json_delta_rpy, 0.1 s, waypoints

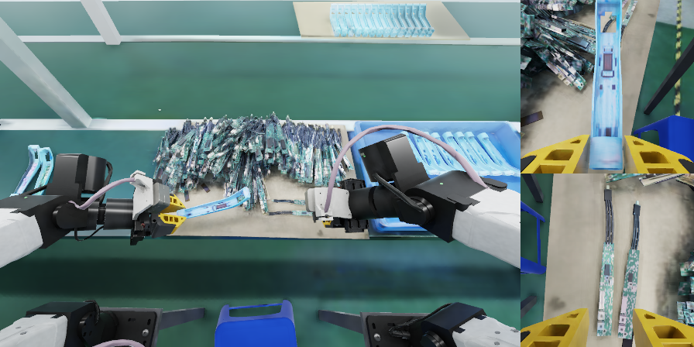R 238 -139 76, 21 48 -85, 96 5 26, 27. L 217 175 94, 20 -81 -54, -96 -28 6, 20. Camera 57 -1 559, 49 1 -87, 2 -100 -1

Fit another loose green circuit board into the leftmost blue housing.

{"right": {"position": {"x": -2.8, "y": -5.5, "z": -15.5}, "rotation": {"roll": 0.0, "pitch": 1.5, "yaw": -2.5}, "grip": 0.28}, "left": {"position": {"x": 4.9, "y": 6.2, "z": 11.5}, "rotation": {"roll": -0.9, "pitch": -2.9, "yaw": -1.8}, "grip": 0.09}}
